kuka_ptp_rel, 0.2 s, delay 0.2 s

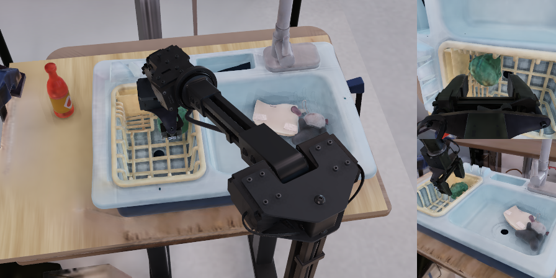R joints 20 1 18 -9 54 -66, 331 94 79, 31 -1 -95, -95 2 -31, 55. Camera -196 120 722, 59 -9 -80, -16 -99 0

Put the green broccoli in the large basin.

PTP_REL {A1 -0.06, A2 0.06, A3 -0.13, A4 0.01, A5 0.04, A6 -0.03}
GRIP(56.0)
